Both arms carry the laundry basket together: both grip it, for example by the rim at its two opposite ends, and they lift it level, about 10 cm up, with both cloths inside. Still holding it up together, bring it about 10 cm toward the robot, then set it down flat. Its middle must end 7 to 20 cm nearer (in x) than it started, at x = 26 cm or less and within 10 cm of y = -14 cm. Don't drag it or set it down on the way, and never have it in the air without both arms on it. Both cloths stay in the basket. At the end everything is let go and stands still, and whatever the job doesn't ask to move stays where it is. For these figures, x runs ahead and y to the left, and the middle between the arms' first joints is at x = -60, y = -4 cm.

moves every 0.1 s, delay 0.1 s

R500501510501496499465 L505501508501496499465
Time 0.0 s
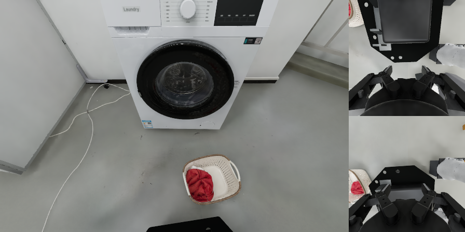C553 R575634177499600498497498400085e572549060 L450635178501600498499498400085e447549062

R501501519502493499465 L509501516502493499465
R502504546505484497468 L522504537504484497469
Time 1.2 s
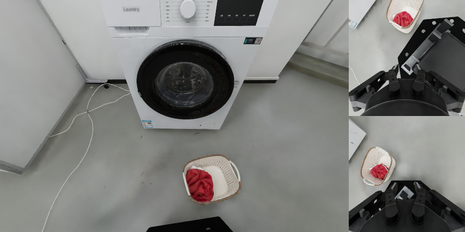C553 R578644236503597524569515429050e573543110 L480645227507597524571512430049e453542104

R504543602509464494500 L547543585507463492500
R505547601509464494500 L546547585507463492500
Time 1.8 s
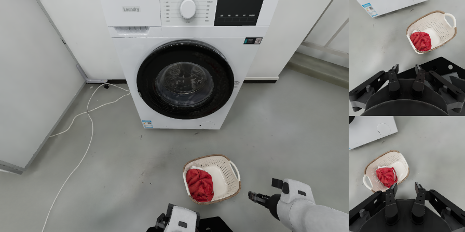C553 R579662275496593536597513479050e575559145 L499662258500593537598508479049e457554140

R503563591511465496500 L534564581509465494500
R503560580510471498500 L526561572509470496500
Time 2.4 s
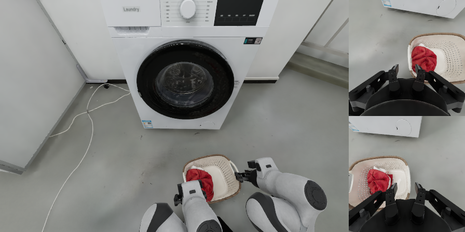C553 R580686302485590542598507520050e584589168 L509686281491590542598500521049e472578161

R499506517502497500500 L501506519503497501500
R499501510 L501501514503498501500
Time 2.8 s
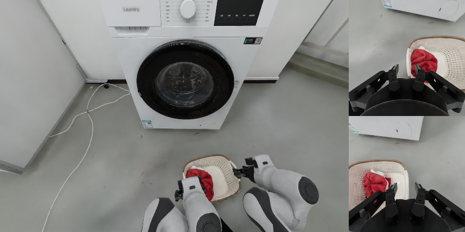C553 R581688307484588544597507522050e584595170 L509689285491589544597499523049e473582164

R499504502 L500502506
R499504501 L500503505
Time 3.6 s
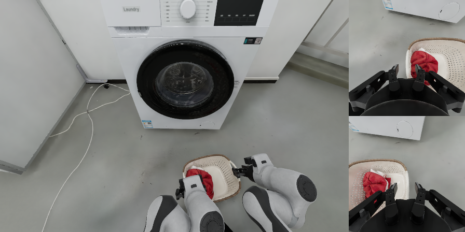C553 R580690308483589543597507523050e584597171 L510689287488589545597501524049e474584164

hold
hold
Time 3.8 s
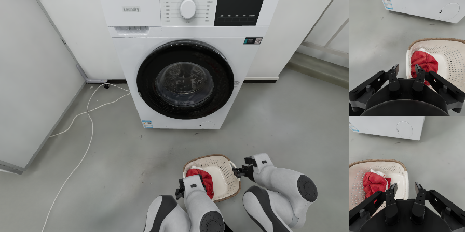C553 R580689308483589543597507523050e584597171 L510689287488589545597501525049e474584164

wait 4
R501502501 L500503501
R503506502 L500506504
R502518506 L500519508
R501531509 L499531511
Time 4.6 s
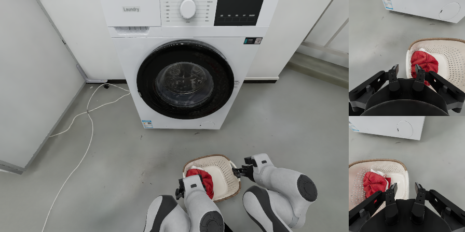C553 R580690308483589543597507523050e585598171 L510690287488589545597501525049e474585164

R500537512 L499537513
R498539514 L499538514
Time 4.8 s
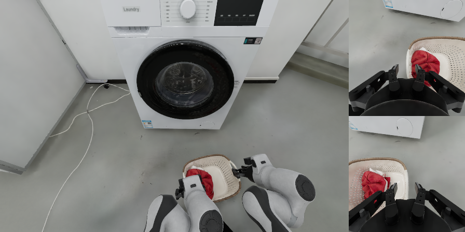C553 R581693308483589542597507523050e585600171 L509693288487589544597502525049e475587165

R497530514 L501530514
R496521514 L503521514502500497500
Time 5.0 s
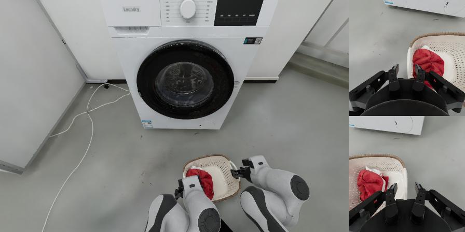C553 R581699308483589541597508523050e585604173 L508699288486589543597503525049e475591167

R497510512 L504511512502500497500
R497503510 L504504511502500497500
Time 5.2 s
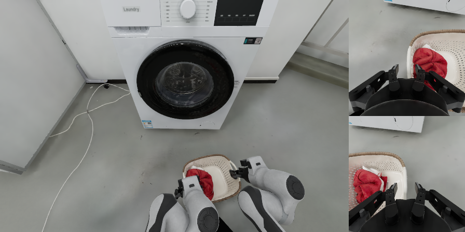C553 R581702309483589541597508523050e584608173 L508702289486589543597503525049e476593168

R498500508502500500460 L503501509502500497460
R498500507502500500460 L503500508502500497460
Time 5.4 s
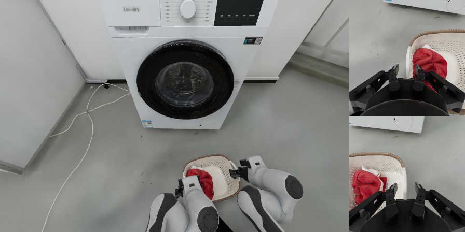C553 R581703310483589542597508523048e584609174 L508703290486589543597503525047e476594168

R497501506501499500460 L502501507502500497460
R497502505501499500463 L502502506501500497464
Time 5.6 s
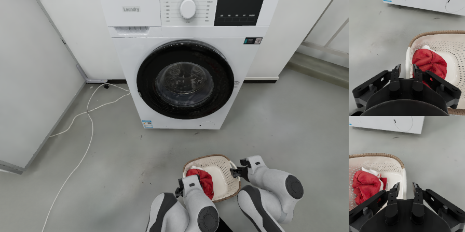C553 R581702310483589542597508523032e584610174 L509702290486589544597503525031e476595168

R498503504501500500473 L501503505501500497473
R498502503501500500483 L501503504501500498483
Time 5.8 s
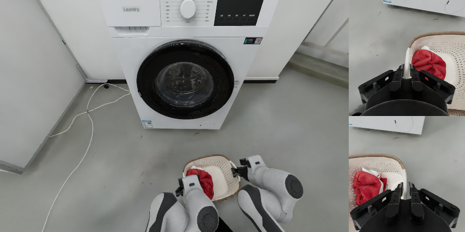C553 R580702311483589543597508524013e584610174 L509702291487589544597502525013e476595169

R500502502500500499491 L500502502500500499490
R500502501500500499491 L501502500499500500491
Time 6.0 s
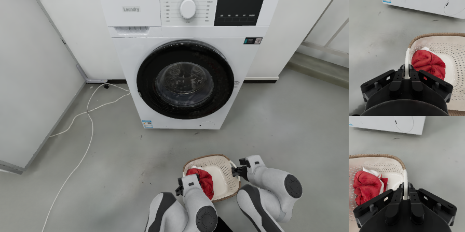C553 R580703311482589543597508524009e584611174 L509702292488589545597500525009e476595169

R501502500500500499491 L501502499499501500491
L501502499
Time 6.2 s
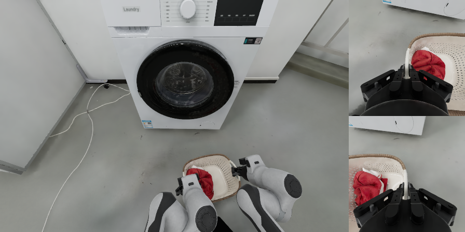C553 R580703312482588543597508524008e584611174 L509702292488589545597500525009e476596169

L500502499
L500502499
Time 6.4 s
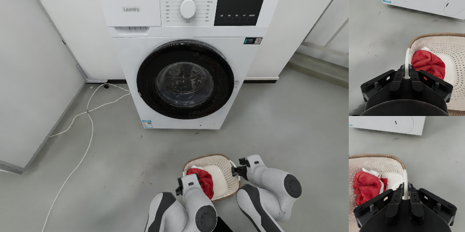C553 R580703312482588543597507524008e584612174 L509702292488589545597500525009e476596169

L500502499
L501502498
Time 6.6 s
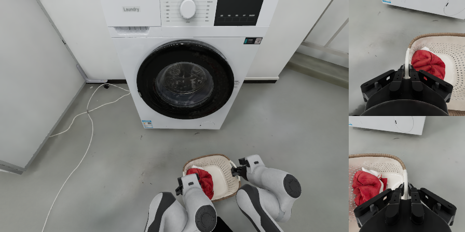C553 R580703312483589543597507524007e584612174 L509702292489589545597500525009e476596169

L500502498
L500502498
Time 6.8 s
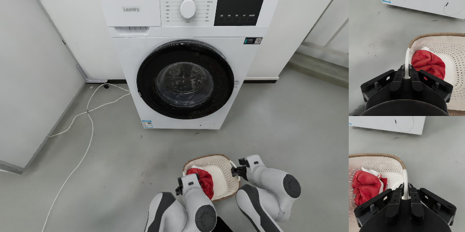C553 R580703312483589543597507524007e583612174 L509703292489589545597500525009e476596169

L500502498
L500502498
L500501498
L500501498
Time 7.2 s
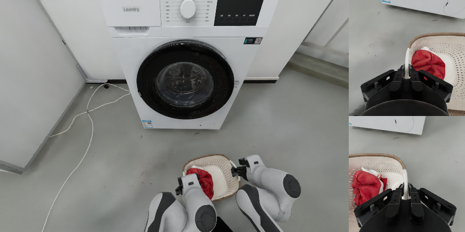C553 R580703312483589543597507524007e583612174 L509703292489589545597500524009e476596169

L500501498
L500501498
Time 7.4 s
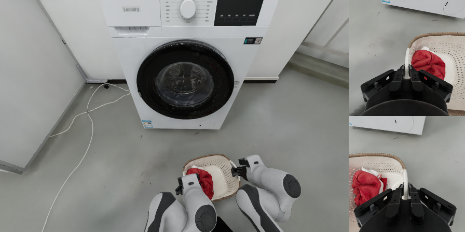C553 R580703312483589543597507524007e583612174 L509703292489589545597500524009e476596169

L500501498
L500500498
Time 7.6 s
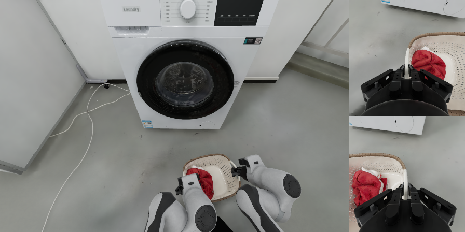C553 R580703312483589543597507524007e583612174 L509703292489589545597500524008e476596169

L500497500500499500493
L500497500500499500493
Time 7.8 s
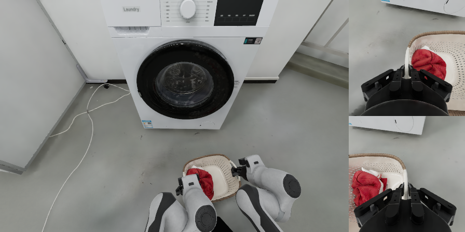C553 R580703312483589543597507524007e583612174 L509704292489589544597501524007e476596169

L500497500500499500493
R500494500 L500493500
R500490500 L500489500500500500493
R500474500 L500473500
R500458500 L500457500
R500438499 L499437501
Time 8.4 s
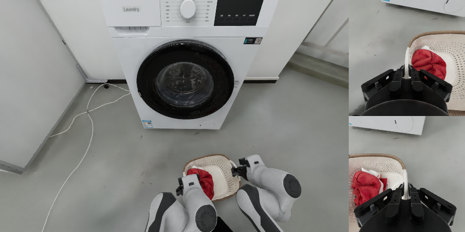C553 R580702312483589543597506524007e583611174 L510703291489589544597500524007e476596169

R499424496 L498421501501502501493
R508427476498510501493 L503423503501511501493
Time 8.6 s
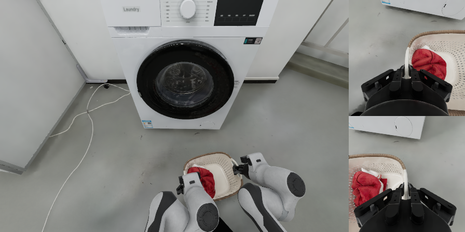C553 R581695313484588545597505524007e583607173 L510697292489589544597500524007e475593168

R517437455498519501493 L508432504500519500493
R525460430497528502493 L516455506500529500493
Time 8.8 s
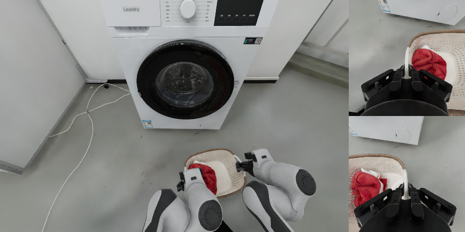C553 R582685312486588546598505520007e584600171 L511686294491589545598500520007e474589167

R529477414498534501493 L523474508500535501493
R527491402498538501493 L529487512501539501493
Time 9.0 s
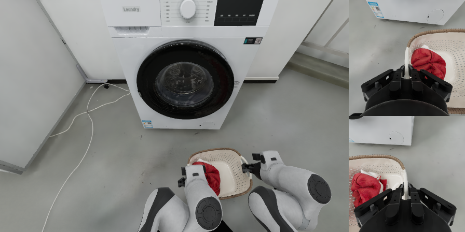C553 R587678307492588548600506507007e583588167 L514680295497589545600499507007e471586167

R524503392497540502493 L534493516501540501492
R517516390497540502493 L538502521502540501492
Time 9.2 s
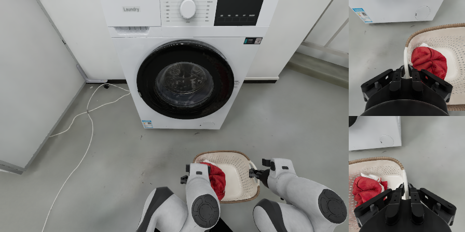C553 R592675297501587549599505489007e580578162 L519678295506590544599499488008e468587168

R510520395498538503493 L542508524503538500492
R501528425500527502493 L533523522503528500492
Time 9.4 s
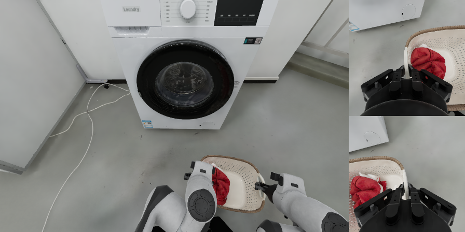C553 R597679282511589545595505468007e574570156 L525679296514590541595499468008e466591170

R495534453501517502493 L522535521504518499492
R493535478502508501493 L512538518504510500493
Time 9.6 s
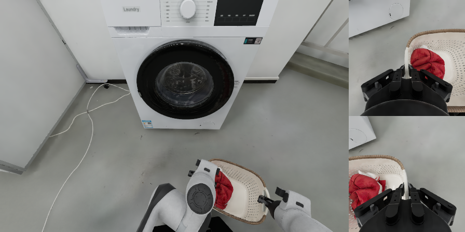C553 R598684270516589542589505455007e569567153 L530684297520590538589499455007e466597173

R495534494502504501493 L506535516504505500493
R498525504 L504521516505503499493
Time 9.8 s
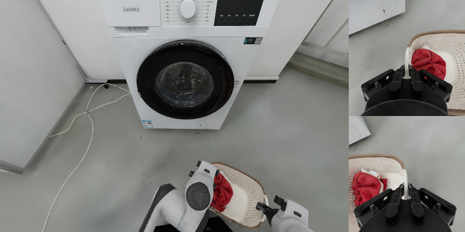C553 R597690265517590541587506451007e567567154 L531692297522591536587498451007e467604174

R499518509 L503509517506502499493
R498509511 L502497517506501500493
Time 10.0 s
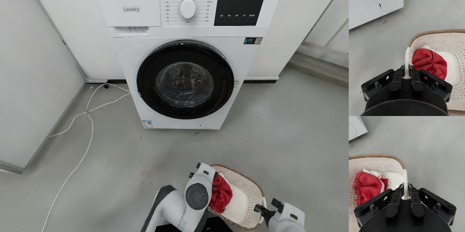C553 R597694264518590541586505450007e567569155 L531698297523591535587498450007e467608175

R498502512 L501490517506501500493
R498499512 L500486516506500500493
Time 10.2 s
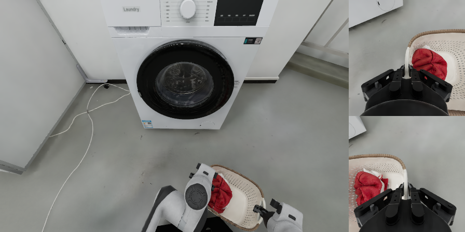C553 R597696263518589541586505450007e567570156 L532700297523591535586498450007e467610175

R498498512 L500485515506500500493
R498499511 L500486514506500500493
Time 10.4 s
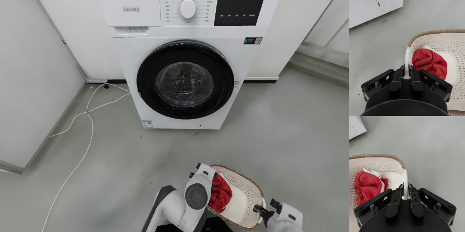C553 R597696264518589541586505450007e567570156 L532699298523591535586498450007e468610175

R498499511 L500487514505500500493
R498501509 L500489512505500501493
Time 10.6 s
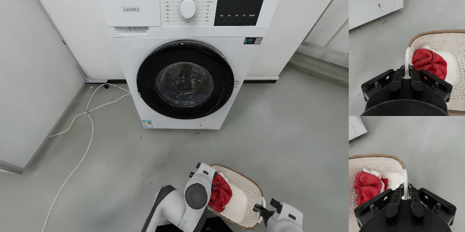C553 R597695264518589542586506450007e567570156 L532698299523590536586498450007e468610175

R498502507 L500493509504500501493
R499504504 L501497505
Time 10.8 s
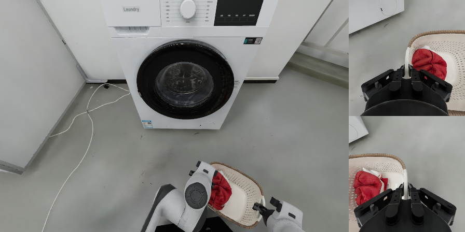C553 R597695266518589542586507450007e567570157 L532696300523589538586499450007e468610175

R500503502 L501500502
R500502500
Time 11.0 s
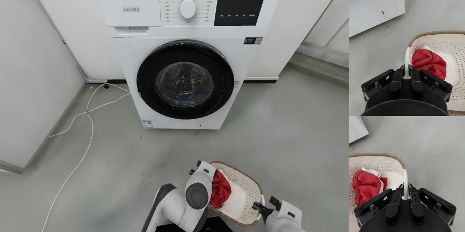C553 R597695266518589543586507450007e567571157 L532696301523589540586501449007e468610175

hold
hold
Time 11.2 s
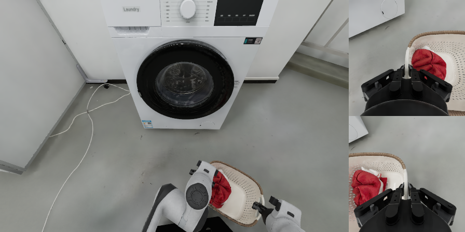C553 R597696267518589543586507450007e567571157 L532696302523589540586501449007e469611175

R499498500
R499498500
R499498500
R499498499
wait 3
R499503498 L499503498
R499507498500499499493 L499506496
R499514496 L498513494
R498520494501498499493 L497520491500499499493
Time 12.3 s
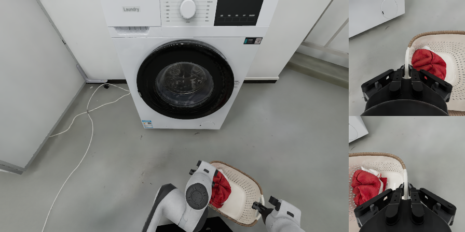C553 R597696267518589543586507450007e567572158 L532696302523589540586501449007e469611175

R499523493 L497523489
R499523493 L497523489
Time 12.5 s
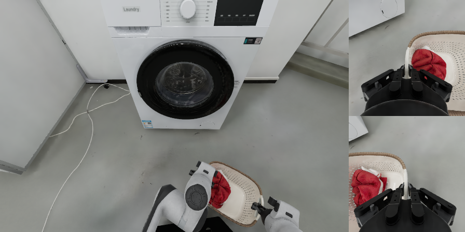C553 R596698266518588543587506451007e567573158 L532699301523588541586501449007e469612175

R499518495 L497517490
R500512497 L498511493
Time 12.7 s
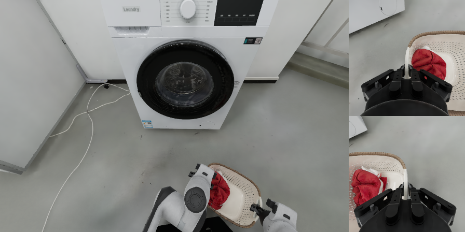C553 R596702265518588543587506451007e567574160 L531702300523588541586501450007e468612175

R500506499 L499505495
R500504499 L499502495
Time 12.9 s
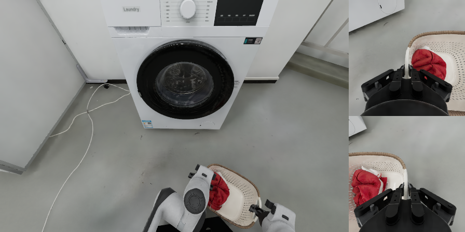C553 R596703265518588543587506452007e567575160 L531703300523588541586500450007e468613176

R500504499 L499502495
R500504499 L499502495
R500504499 L499502495
R500504499 L499502495
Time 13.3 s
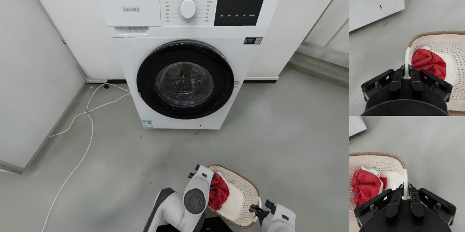C553 R596703265518588544587506452007e567575160 L531703300523588541586500450007e468613176

R500503499 L499502495
R500503499 L498502495
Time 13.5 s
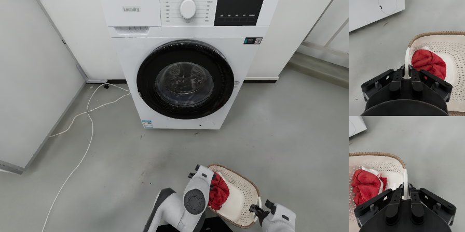C553 R596703265518588544587506452007e567575160 L531703300524588541587500450007e468613176

R500503498 L498502495
R500503498 L498502495
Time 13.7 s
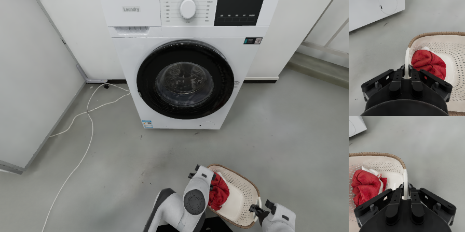C553 R596703265518588544587506452007e568576161 L531704300524588541587500451007e468612176

R499502499 L498502496
R499502499 L499501498
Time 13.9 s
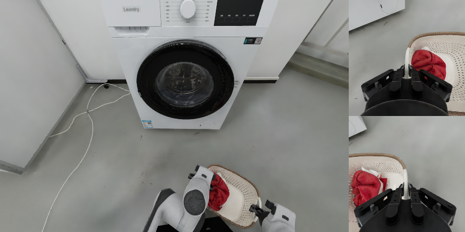C553 R596703265518588544587507452007e568576161 L531704299524588541587500451007e468612176

R499502499 L499501498
R499502499
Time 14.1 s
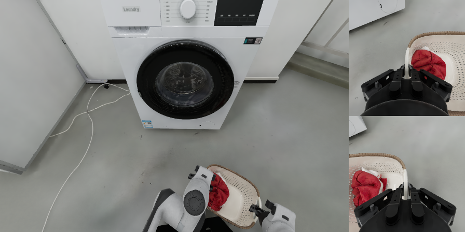C553 R596703265518588544587507452007e568576161 L531704299523588541587500451007e468611175

R499502499
R499502499
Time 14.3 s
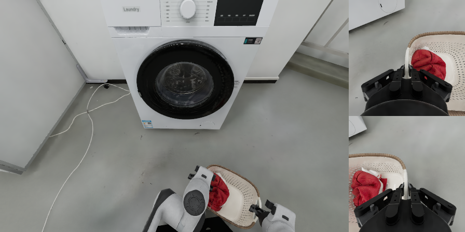C553 R596703265518588544587507452007e568576161 L531704298523588541587500450007e468611175

R499502499
R500502499
R500502499
R500501499
hold
R500501499500500500525 L500501500500499500525
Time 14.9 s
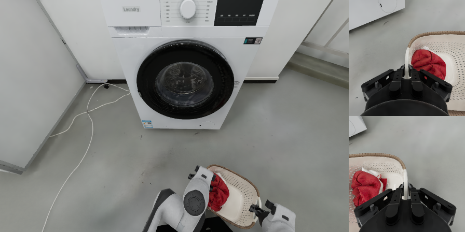C553 R596703265518588544587507452007e568576161 L531704298523588541587500450007e468611175

R500501499500500500525 L500501500500499500525
R500501499500500500524 L500501500500499500523
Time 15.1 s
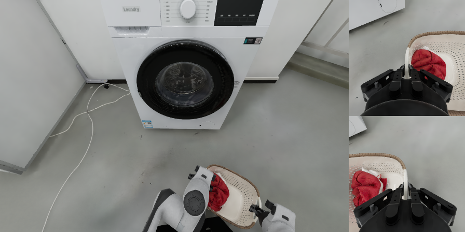C553 R596704265518588544587506452013e568576161 L531704298523588541587500450013e468611175

R501497502501500500515 L501499502501499500514
R501492504501500500505 L502497503501499500505
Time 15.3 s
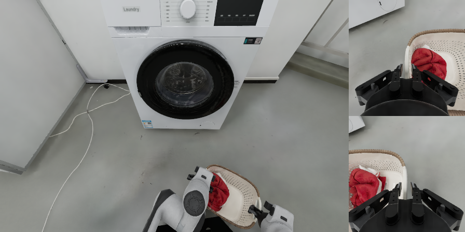C553 R596706264518589543587506452029e567576161 L530705298523589540587500450029e468611175

R501490505 L502496503
R501491505 L502496503
